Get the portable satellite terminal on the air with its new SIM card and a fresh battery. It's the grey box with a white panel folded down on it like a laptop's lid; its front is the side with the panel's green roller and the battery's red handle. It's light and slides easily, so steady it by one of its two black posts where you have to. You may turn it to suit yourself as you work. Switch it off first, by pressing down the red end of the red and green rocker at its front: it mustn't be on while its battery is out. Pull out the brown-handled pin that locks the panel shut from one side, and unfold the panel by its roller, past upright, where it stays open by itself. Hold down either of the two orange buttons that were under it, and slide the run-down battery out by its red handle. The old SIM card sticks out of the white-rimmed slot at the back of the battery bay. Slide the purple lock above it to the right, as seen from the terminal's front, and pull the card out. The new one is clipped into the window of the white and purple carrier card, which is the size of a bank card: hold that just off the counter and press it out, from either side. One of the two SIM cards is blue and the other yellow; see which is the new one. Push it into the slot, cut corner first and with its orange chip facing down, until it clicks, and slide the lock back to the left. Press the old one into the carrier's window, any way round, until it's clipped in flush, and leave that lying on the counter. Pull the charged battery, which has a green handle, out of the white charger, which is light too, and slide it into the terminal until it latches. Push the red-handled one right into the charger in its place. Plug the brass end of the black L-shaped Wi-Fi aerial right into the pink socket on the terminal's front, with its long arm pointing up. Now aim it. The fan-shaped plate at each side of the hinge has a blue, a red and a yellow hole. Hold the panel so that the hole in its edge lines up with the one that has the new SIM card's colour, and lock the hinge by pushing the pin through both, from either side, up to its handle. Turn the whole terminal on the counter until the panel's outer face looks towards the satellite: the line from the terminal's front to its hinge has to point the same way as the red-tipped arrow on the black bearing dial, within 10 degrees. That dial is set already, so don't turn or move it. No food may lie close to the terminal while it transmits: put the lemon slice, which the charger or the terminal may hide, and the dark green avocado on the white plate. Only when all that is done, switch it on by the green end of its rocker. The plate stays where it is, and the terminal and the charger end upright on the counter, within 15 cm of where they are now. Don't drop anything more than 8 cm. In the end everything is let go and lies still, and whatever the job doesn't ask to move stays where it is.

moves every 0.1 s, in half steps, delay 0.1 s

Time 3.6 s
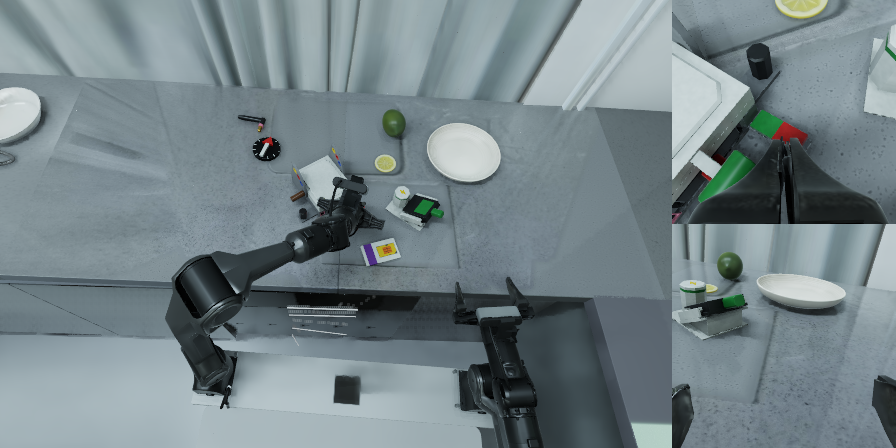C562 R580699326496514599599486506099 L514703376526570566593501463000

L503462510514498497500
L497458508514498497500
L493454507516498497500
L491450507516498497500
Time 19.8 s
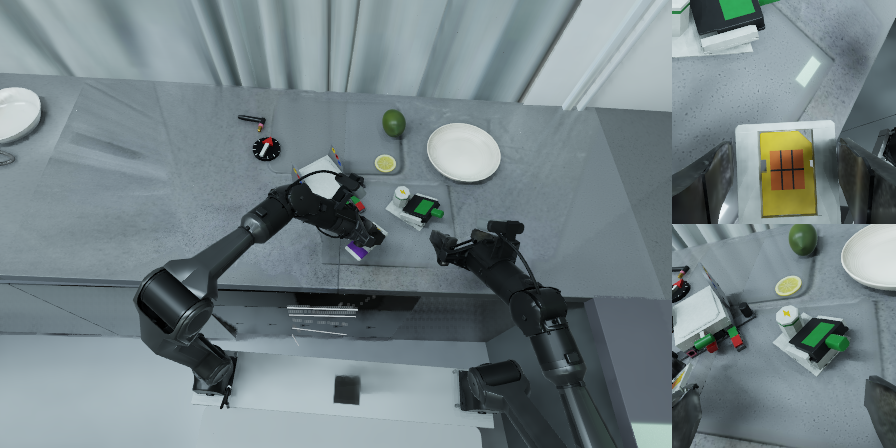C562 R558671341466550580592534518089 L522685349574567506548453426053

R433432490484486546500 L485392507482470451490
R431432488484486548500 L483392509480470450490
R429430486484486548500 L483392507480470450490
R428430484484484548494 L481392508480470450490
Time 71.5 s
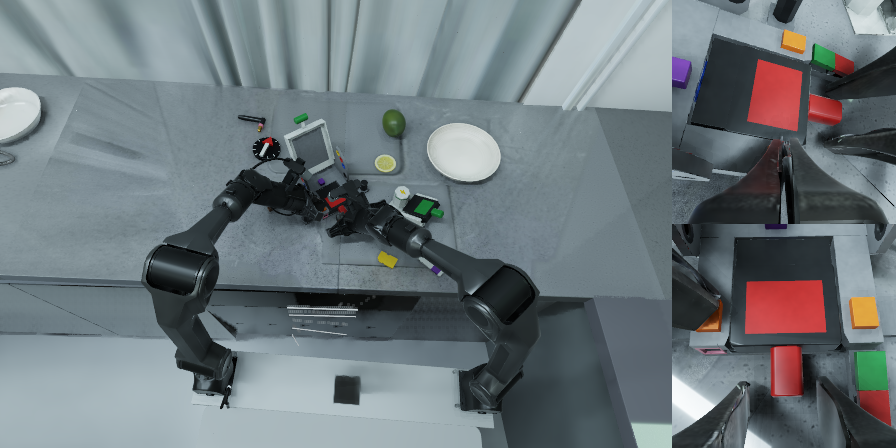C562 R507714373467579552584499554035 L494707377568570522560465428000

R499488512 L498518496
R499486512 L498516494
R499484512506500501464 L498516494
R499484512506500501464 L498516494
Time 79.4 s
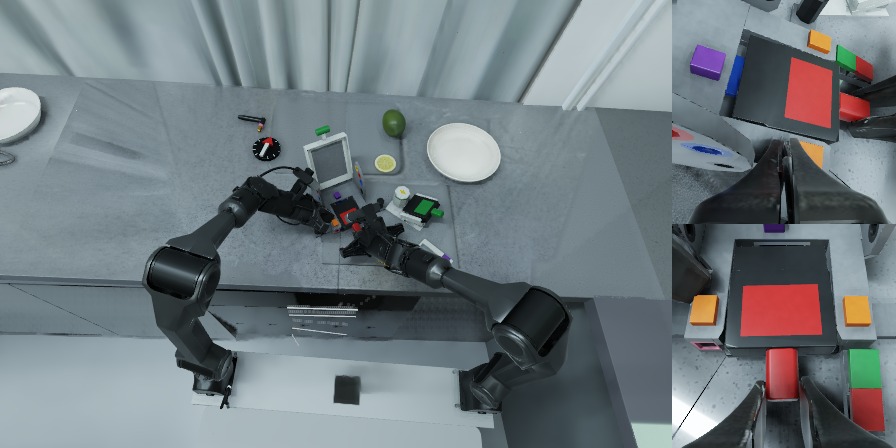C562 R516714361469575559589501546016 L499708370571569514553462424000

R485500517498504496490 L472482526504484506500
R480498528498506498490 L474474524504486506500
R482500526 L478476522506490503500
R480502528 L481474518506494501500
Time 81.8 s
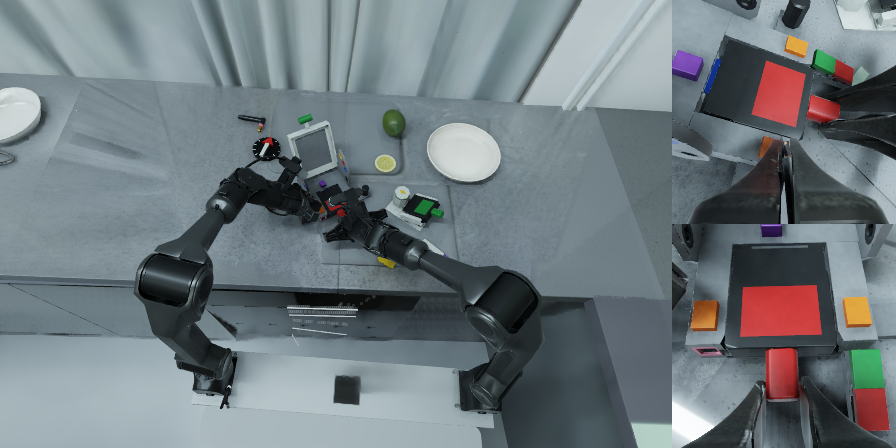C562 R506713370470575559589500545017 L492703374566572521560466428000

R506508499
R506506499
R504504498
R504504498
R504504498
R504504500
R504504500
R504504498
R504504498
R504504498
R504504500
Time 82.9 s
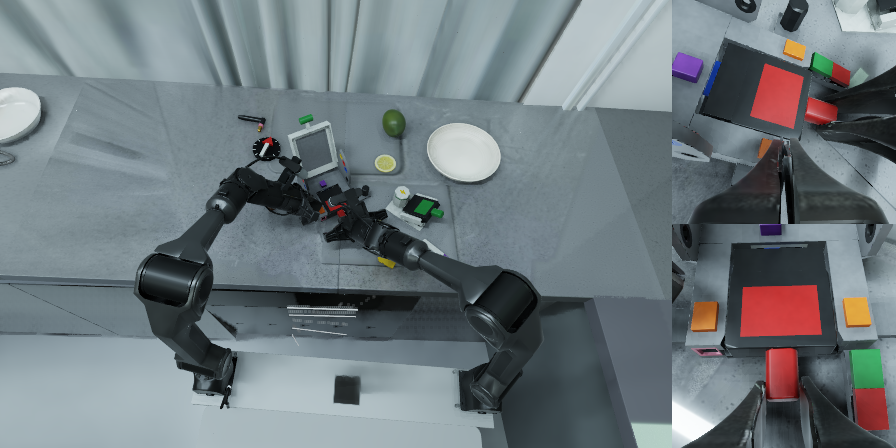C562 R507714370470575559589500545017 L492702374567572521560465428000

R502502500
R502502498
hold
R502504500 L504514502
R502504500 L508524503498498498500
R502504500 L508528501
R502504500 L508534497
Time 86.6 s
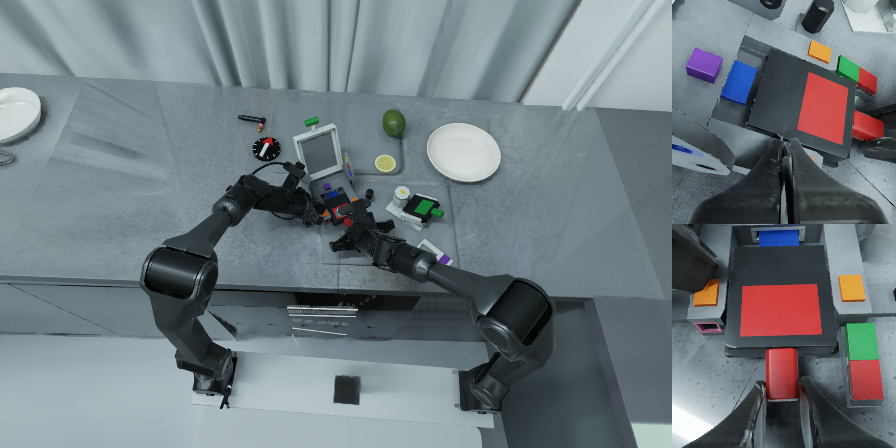C562 R511714364471574561591501542017 L494708376568569523560465428000

R504504474500502496490 L492518495494500502500
R504504472 L494516495
R505502469 L494516495
R506502471 L494516495
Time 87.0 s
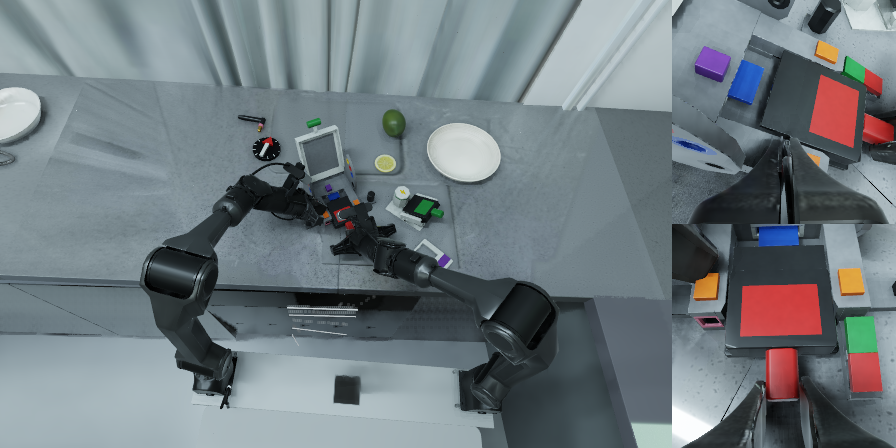C562 R511714362472574561591501541017 L494708375568569523560465428000

R504500472 L494516495
R502500472 L494516497
R502500474 L494516497
R502500474 L494516497
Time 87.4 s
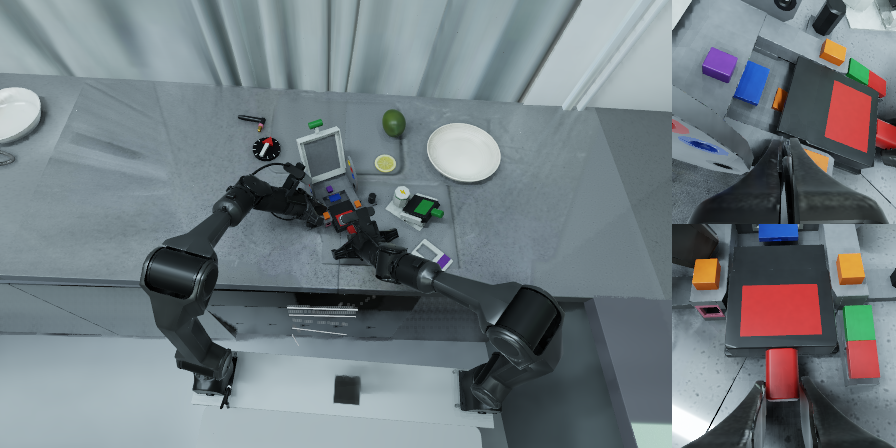C562 R512714359472574561592502540017 L494708375568569522560465428000

R502498474 L492516497
R502498476 L492516497
R498498482 L492516499
R500500500500500500490 L492516499
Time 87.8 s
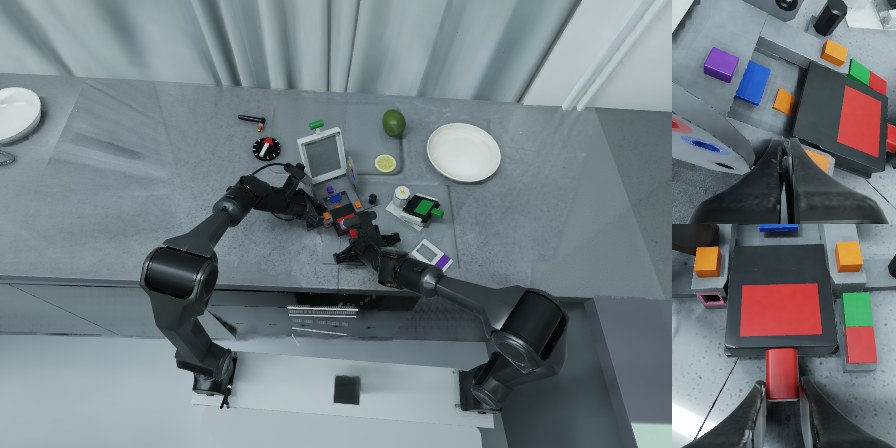C562 R513714357473574561592502539017 L495708375569569522559464428000

R500500500 L492516499
L492516499
L492516499
R501500490 L492516499
R502502480 L492516499
R506504471 L492516499
R507504465 L492516499
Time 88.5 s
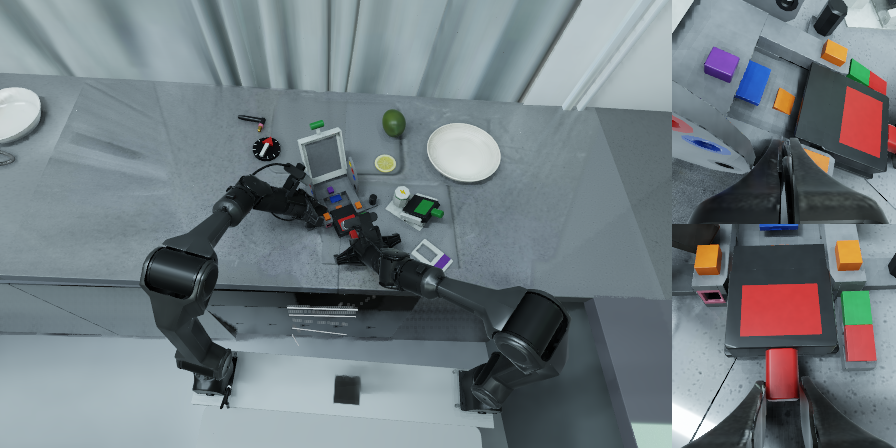C562 R514714356472574561592502539017 L495708374569569521559464428000

R504504472 L490516501
R502502474 L490516503
R500498478 L490516503
R500496478503494494490 L490516503
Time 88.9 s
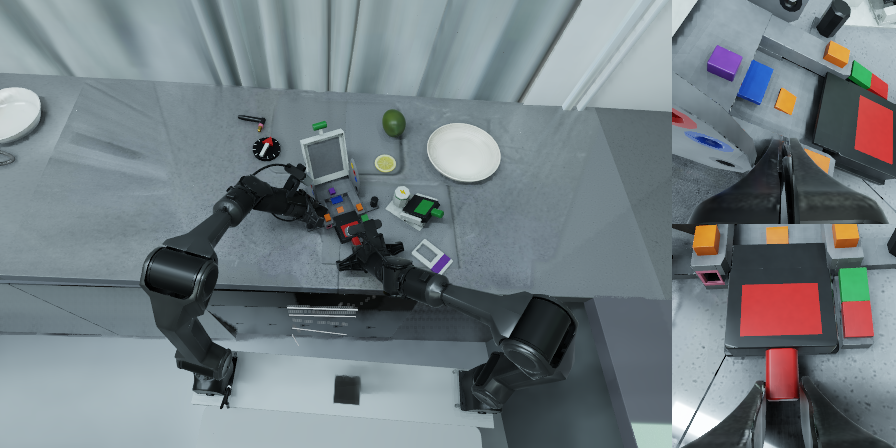C562 R515715352472575560593505536017 L495708374569569521558463427000

R498492480505492494490 L490516503
R498490480505492494490 L490516503
R498490480505492494490 L490516503
R497490486505492492490 L490516503
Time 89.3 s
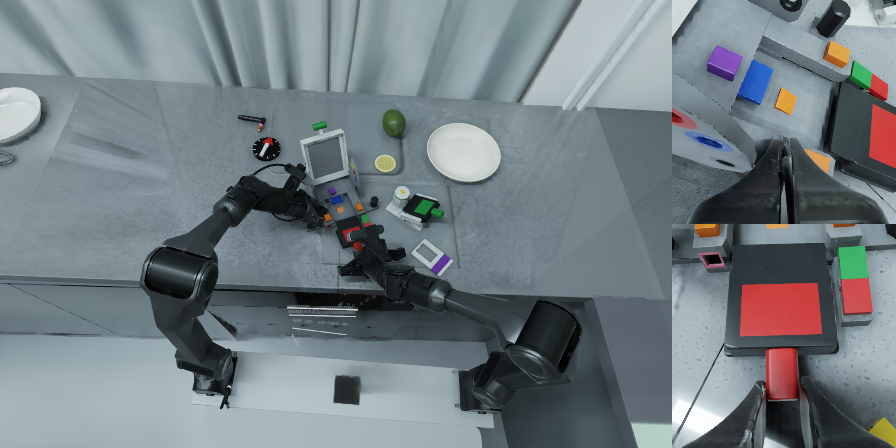C562 R516715349472575560593506536017 L495708374569569521558463427000

R493490493505492494490 L490516503
R494490497507492493490 L490516503
R492490499507492493490 L488516503
R492490499505492494490 L490516503
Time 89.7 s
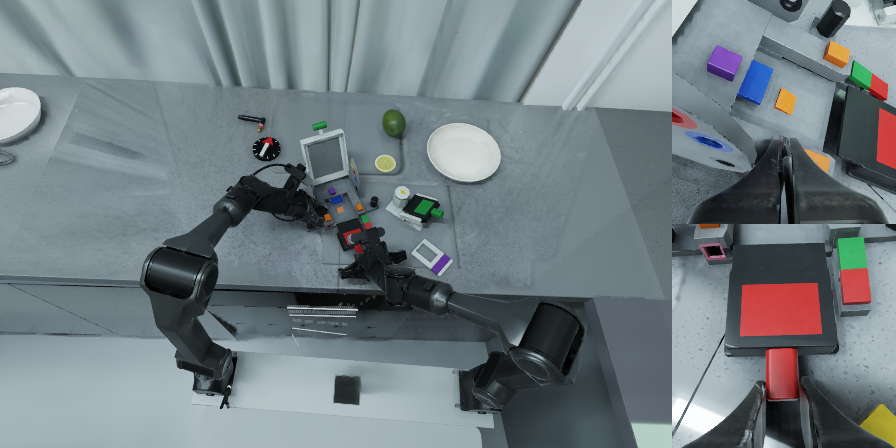C562 R516715347473575560593506535017 L495708374569569521558463427000

R494490501507490493490 L490516503
R494490502505492494490 L488516503
R494490502506494496490 L488516503
R494492502504496498490 L490516503
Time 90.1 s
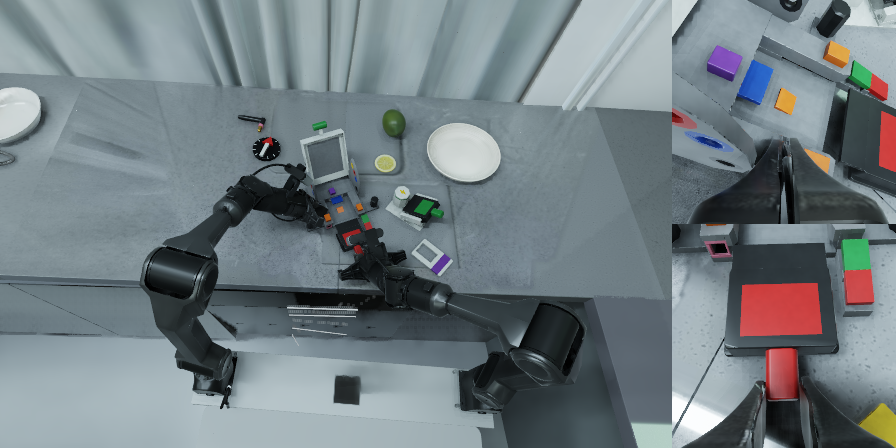C562 R516715347473575560593503537017 L495708374569569521558463427000

R496496502 L490516503
L488516503
L490516503
L490516503
L488516503
R501492488 L490500501
R502486474 L492486499
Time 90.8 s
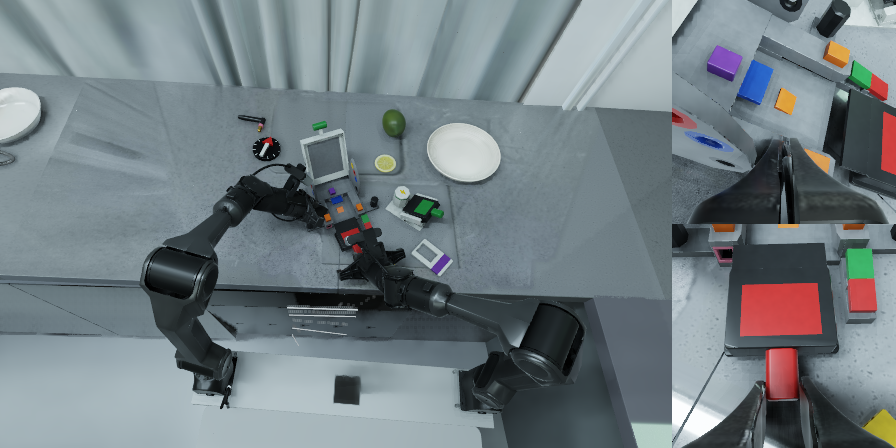C562 R515714347473575561592502539017 L495708374569569521558463427000

R505476465 L491472493
R507476461 L491460491502500504500
R515472459 L487452485508504503514
R519470458 L486442479512508499506
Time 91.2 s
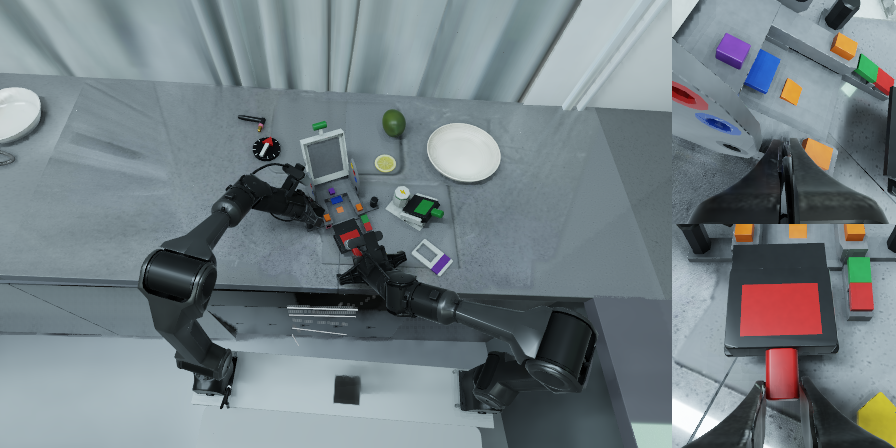C562 R515709344471573562592502540017 L493708373566572520561464430000

R526458454 L480438472516510499505
R530448451 L473440464518512498500
R521462464 L480452472516510499500
R538474477496498498490 L471452466522516500508
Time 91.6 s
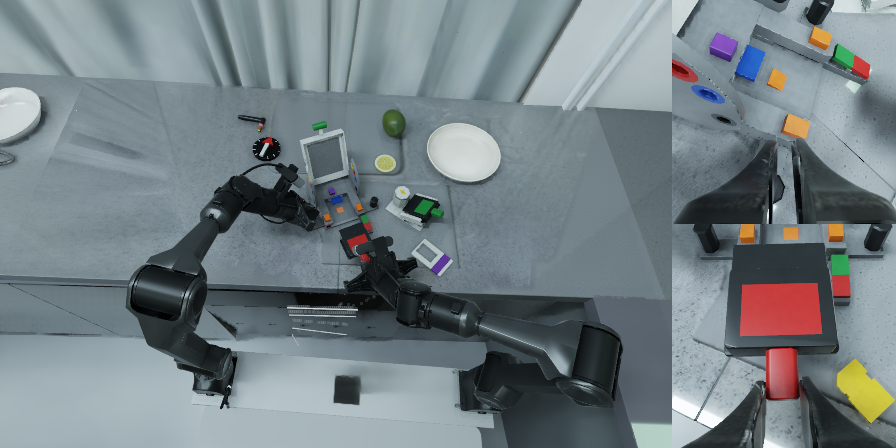C562 R519700336472574562592502539017 L489702368566572522558469425007

R557482483496494496490 L460448457528520500508
R551492488498492496490 L465454463524518500500
R560504495498492494490 L478476478524518500510
R566512502498490494490 L487500491524518500509
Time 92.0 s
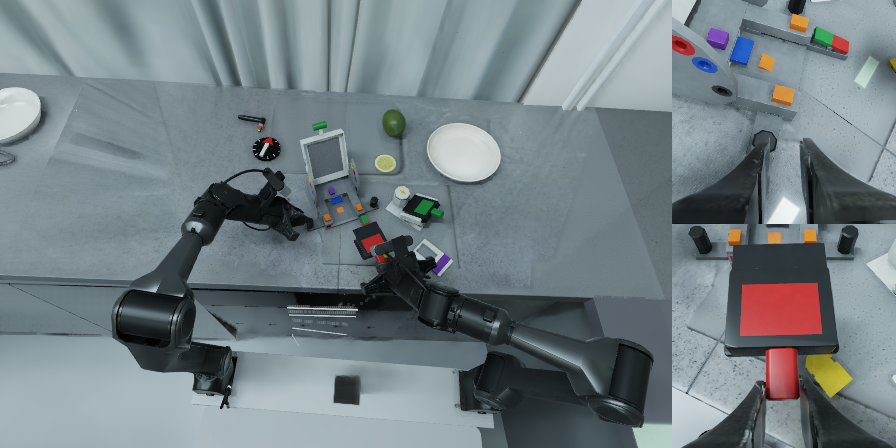C562 R528694334471574561591502541017 L483697363566571524552479417016

R575514506498488496490 L488514497526518500505
R544514502498490500490 L492504503520512496500
R541514505498488502490 L497512514522510496509
R547514510498488504490 L500524520524512496509
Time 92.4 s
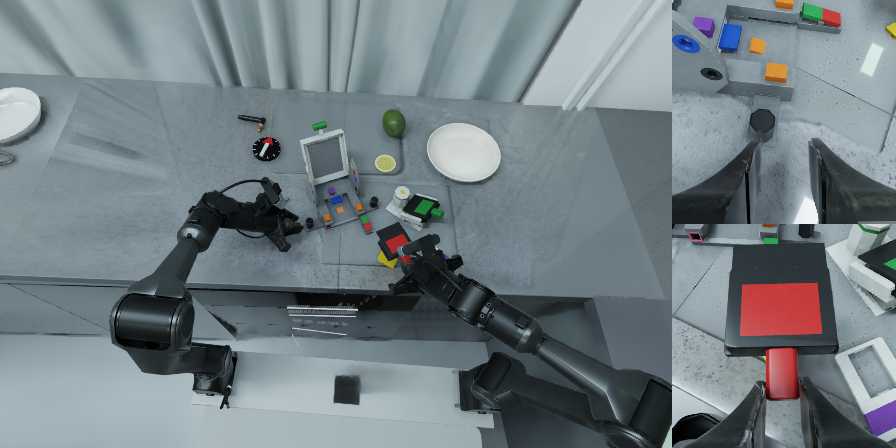C562 R541695334472576559590499543017 L480701361567570525544489411025

R561512515500486502490 L500540524526514498505
R533510513500488504490 L500526520518510498500
R532506517502488506490 L503506516510504497500
R544508520501492508490 L505490510503502494500
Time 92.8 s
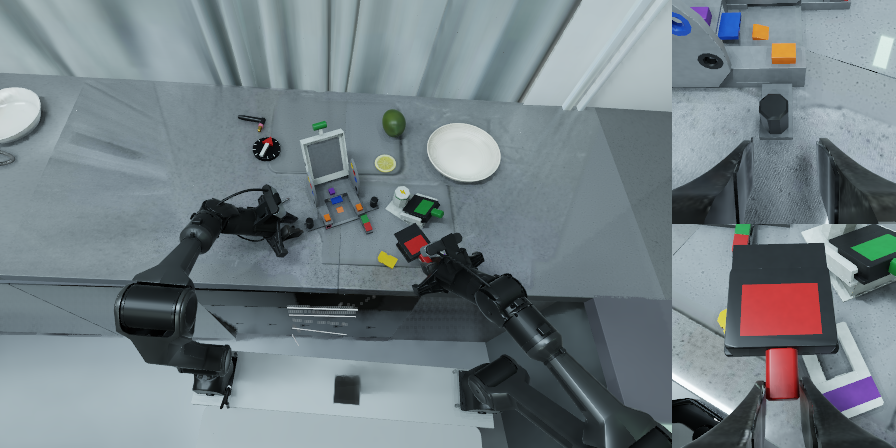C562 R552696334470577557587498549017 L479707363568568527537500407031

R562510521501490508490 L506488505501500492500
R536508517499494510490 L508486503501500492500
R536506519501492512490 L508486503501500494500
R548506522499496512490 L508490501
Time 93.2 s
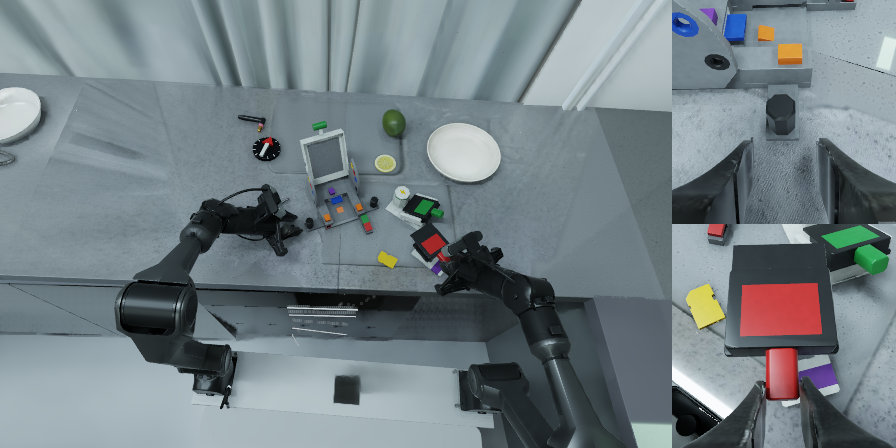C562 R561696335468577555584496554017 L479707364568567528537501407031

R560508525497494512490 L506492499
R563508529497494514490 L504492500
R565506535497494516490 L504494500
R563504535500494518490 L502494500
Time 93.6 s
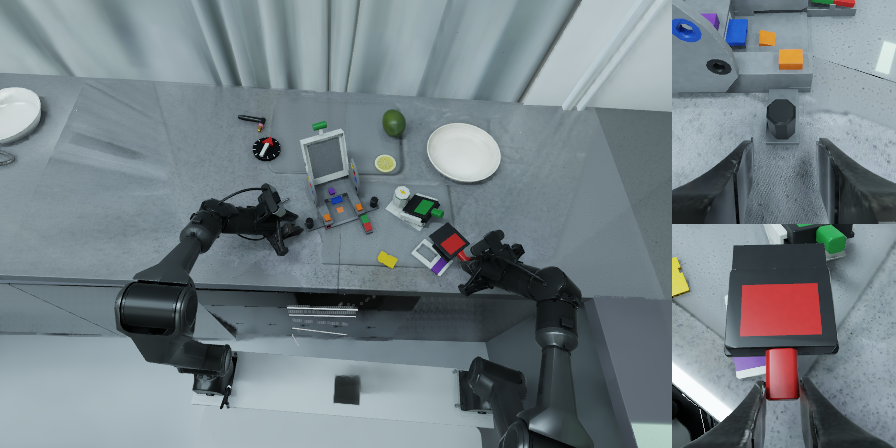C562 R574697336468578554580492559017 L480707364569566529538500407031

R554514546500494520490 L502496500
R549526554502494522490
R517542559502498524490
R491548557504502524490
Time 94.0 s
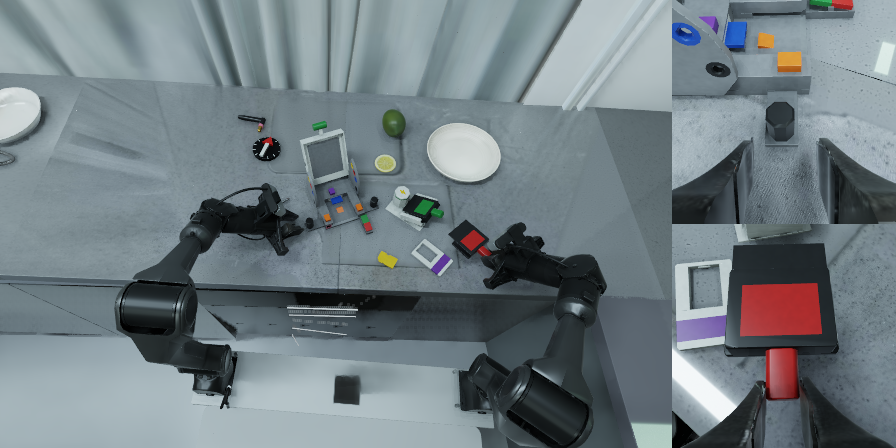C562 R586700340466580550577493563017 L480706364570566528538500407031

R476548552504504524490
R473534536502506524490
R472530528502508524490
R472528526502508522490
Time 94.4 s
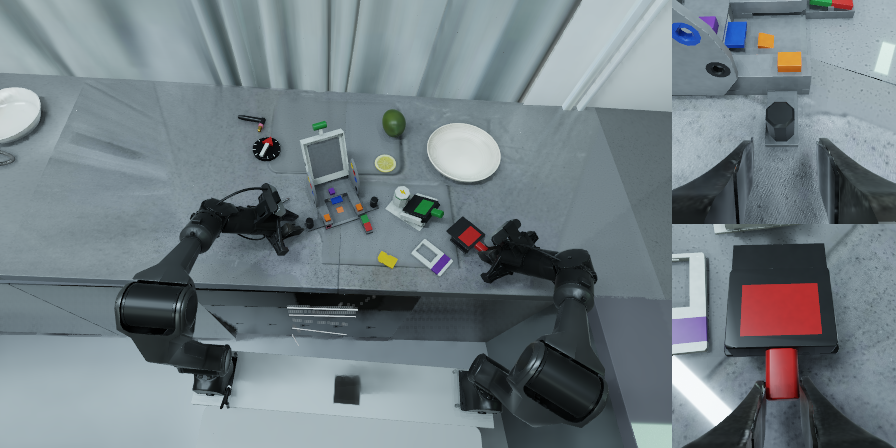C562 R587707347464579550575492565017 L480706364570566528538500407031

R472530524500508522490
R474524522500508524490
R475520518498508524490
R475520514498508522490
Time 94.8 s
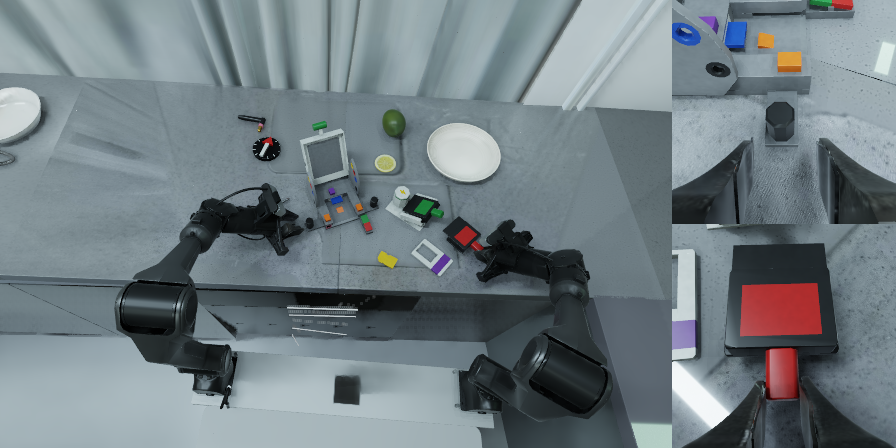C562 R586711349464578551575492565017 L480706364570566528538500407031

R475522512498508522490
R477524510498510522490
R477524510498510522490
R477518510498510522490
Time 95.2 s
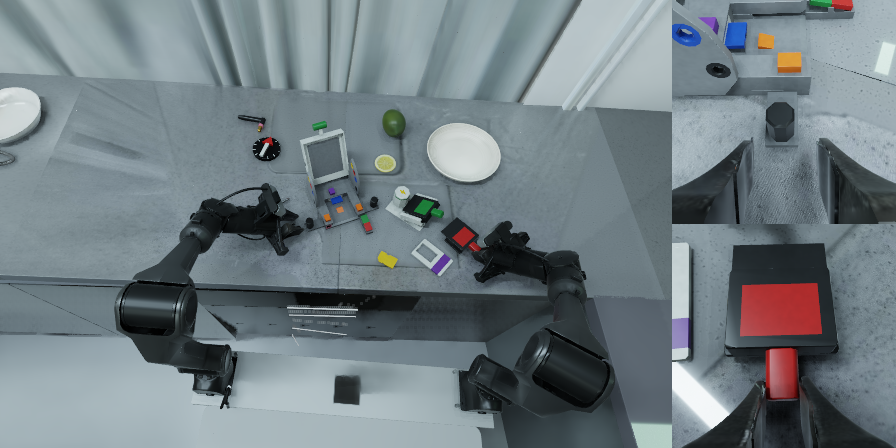C562 R586713349464578551575492566017 L480706364570566529538500407031

R477510510498508522490
R477506508498508522490
R477506508498508522490
R477506508498508522490
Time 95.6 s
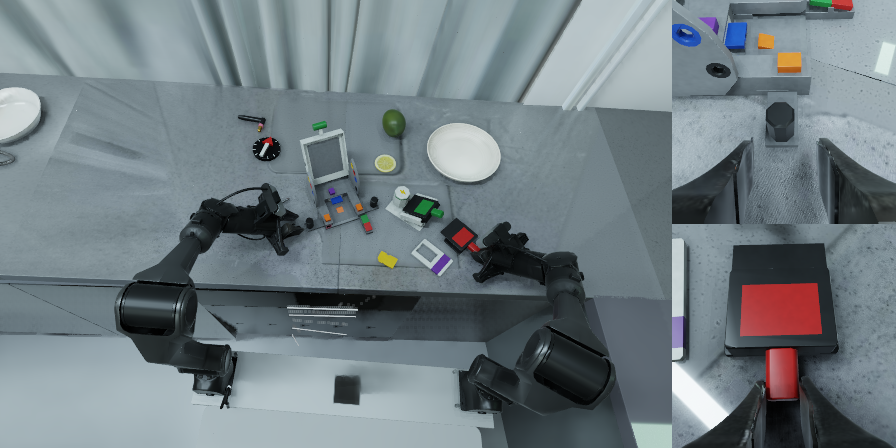C562 R586715350464578551575492565017 L480706364570566529538500407031

R477506508498508522490
R480504506498508520490
R484500503499506516490
R488500501499502510490
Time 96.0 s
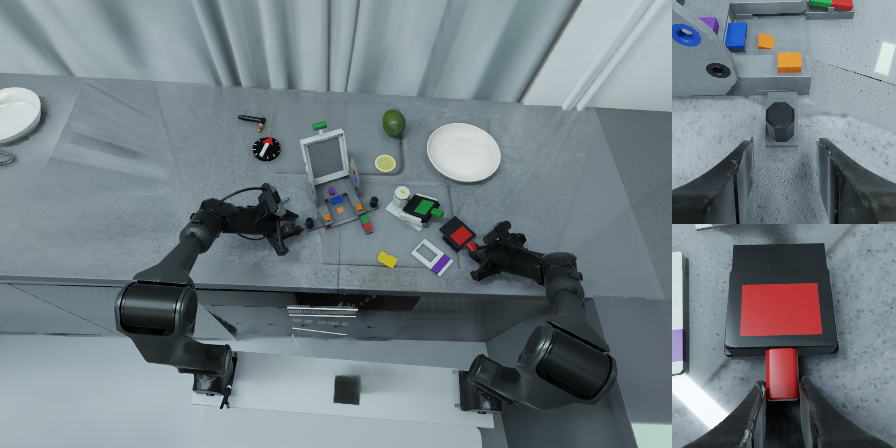C562 R585715351461576552578497563017 L480706364570566529538500407031

R492500499499500506490
R496500498
hold
hold
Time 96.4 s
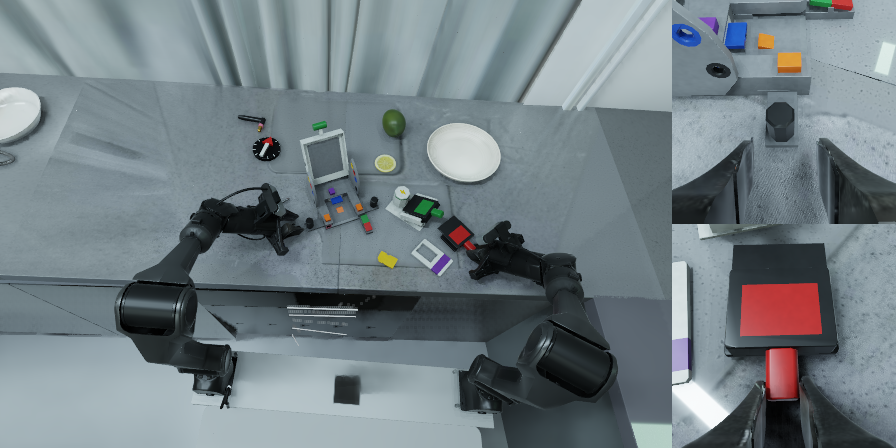C562 R584715351459575552578499562017 L480706364570566529538500407031

hold
hold
hold
R500500500500500500514 L513504509500502498500
R500500500502500500513 L525510516
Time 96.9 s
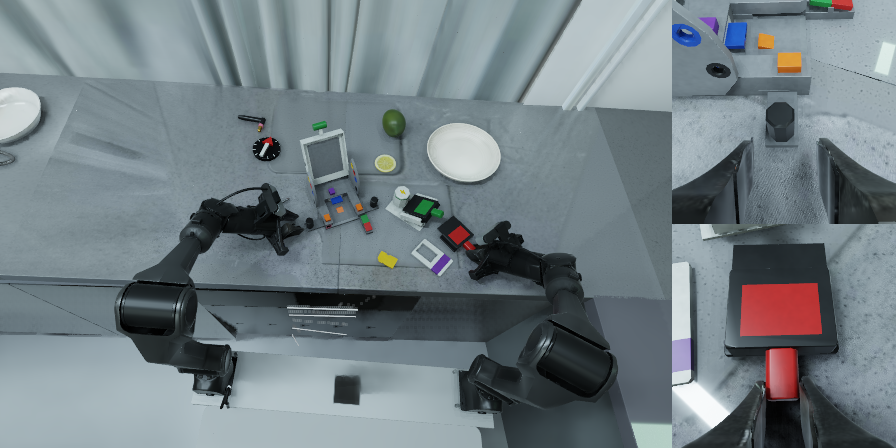C562 R583715351459575552578500562017 L480706364570566529538501407031

R500484500502500500511 L534522521
R500466500 L534536521498502500500
R498452498 L523532516
R498444498 L517524511
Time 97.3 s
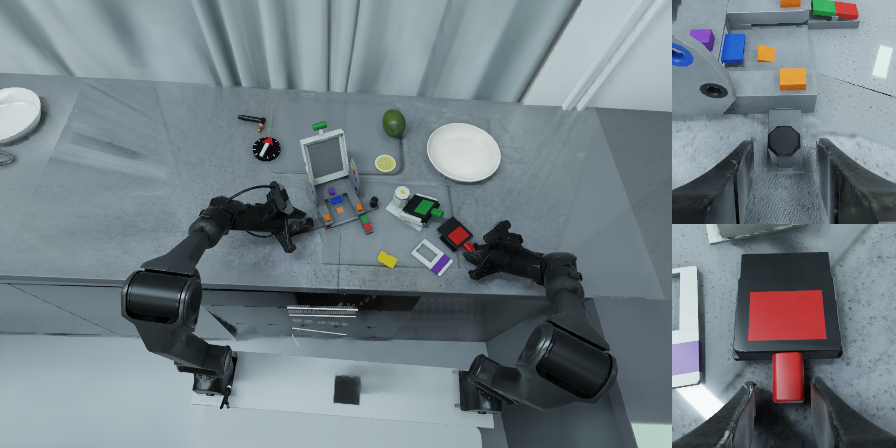C562 R582714350457575551578501563029 L485709367571565528536500407031

R487438493502504498500 L508512505
R479436490502506498500 L506508503
R465430491504508498500 L502508502500502502468
R455426494504510498500 L502508500500502502468
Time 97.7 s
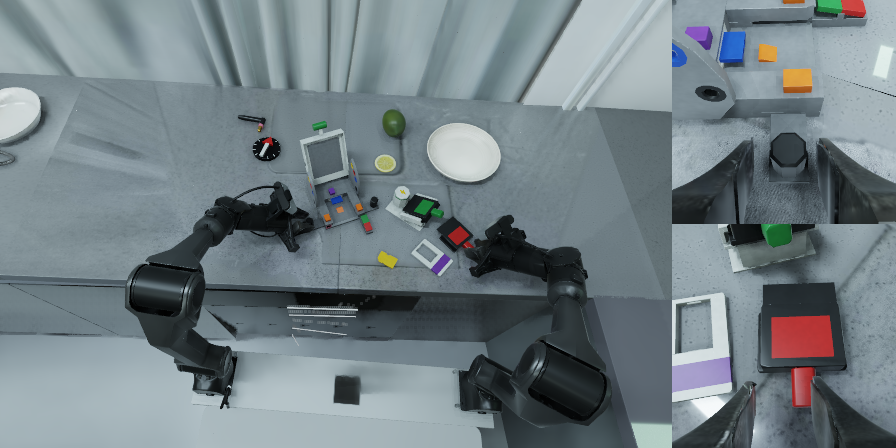C562 R579705348457575551578502562029 L486710368571565528536500407024

R466440501504510498500 L502508500500502502482
R461446513506512498500 L502508500500502502483
R452450524506514498500 L502508500500502502483
R443446533508516497500 L502508500
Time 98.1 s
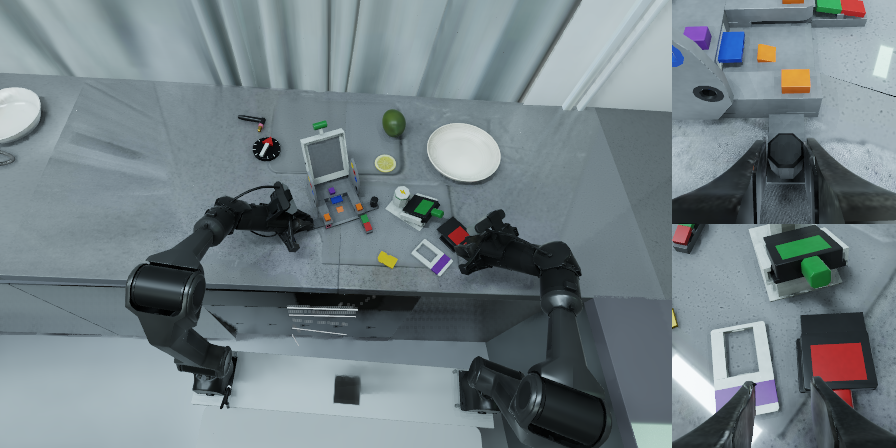C562 R570697346457576550579504561029 L486710368571565528536500407018

R463452535512518495500 L500508500
R462458543514518497500 L500506500
R454462552516518497500 L500506498
R441462559518520498500 L500506498
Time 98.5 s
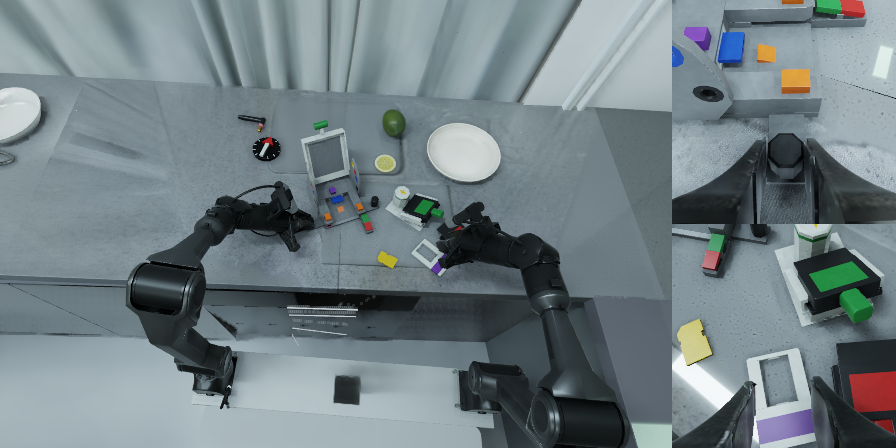C562 R561694347459577548580505559029 L486710368571565528536500407018

R455466558518518498500 L498506498
R453462562520518498500 L498506498
R447456567522516498500 L498506498
R434450572524518500500 L500506498
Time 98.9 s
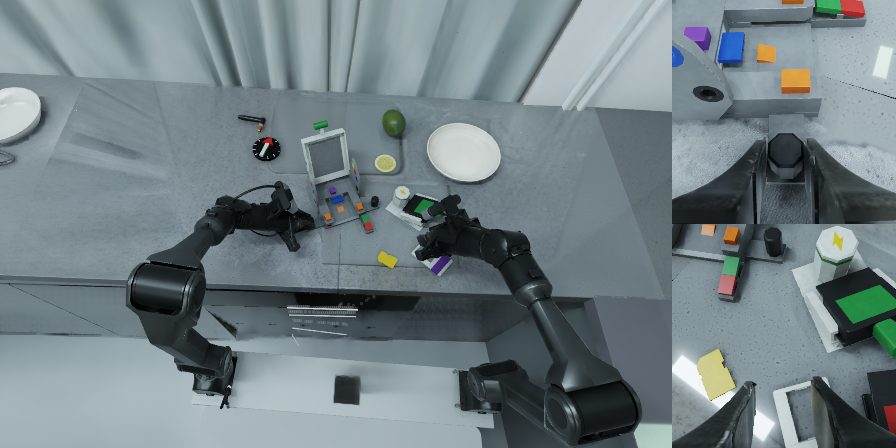C562 R549693351463580548584505555029 L486710368571565528536500407018

R453450564526514502500 L500506498
R449456564528514504500 L498506498
R437462567531510505500 L498506498
R422462573531510505500 L500506498
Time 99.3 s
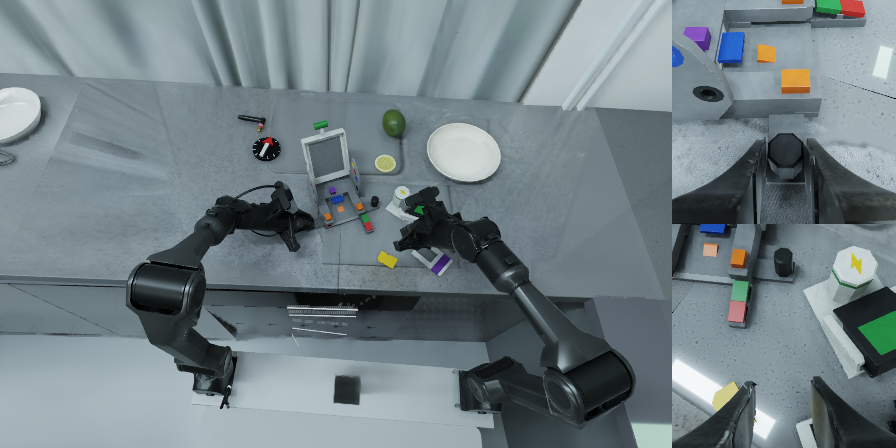C562 R541694355469581549587504549029 L486710368571565528536500407018

R435458566531508505500 L498506498
R431450568531506507500 L498506498
R422444571533506509500 L498506498
R408442574533504509500 L498506498
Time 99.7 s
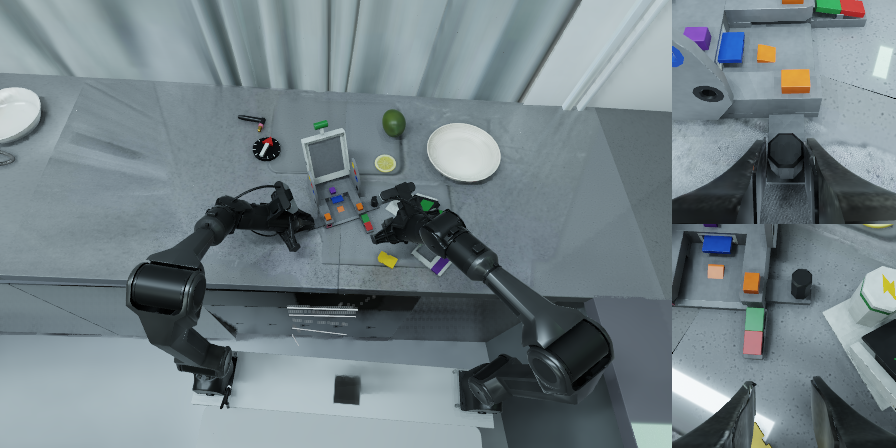C562 R531697360474582551590501543029 L486710368571565528536500407018

R425442563531502509500 L498506498
R425442565531500509500 L498506498
R423440569529500510500 L498506498
R412440574531500511500 L500506498
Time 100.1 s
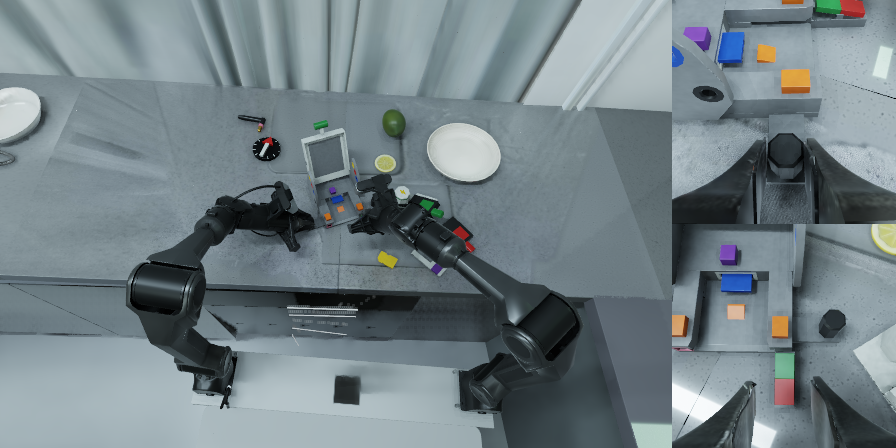C562 R522698365477581554592500539029 L486710368571565528536500407018

R435436560529496510500 L498506498
R441448557529496510500 L498506498
R445456559529494510500 L498506498
R443460561531494511500 L498506498
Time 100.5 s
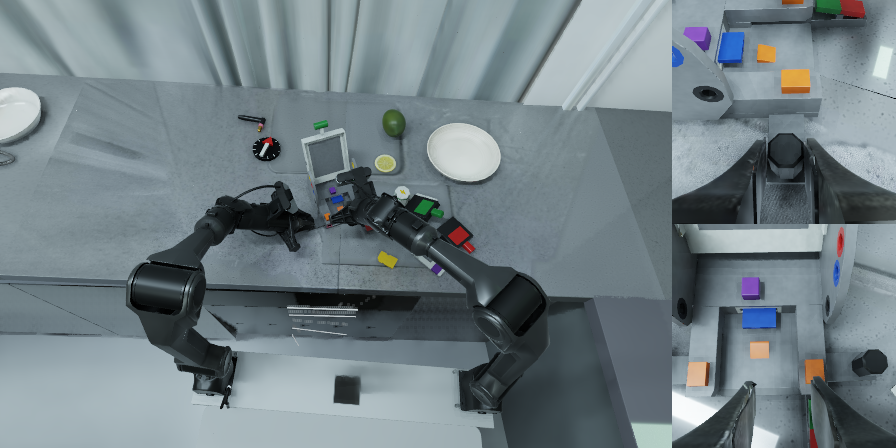C562 R512702372480581555594499535029 L486710368571565528536500407018

R450450554531492511500 L498506498
R454442550533492513500 L498506498
R458436546533490513500 L498506498
R460436544533490513500 L498506498
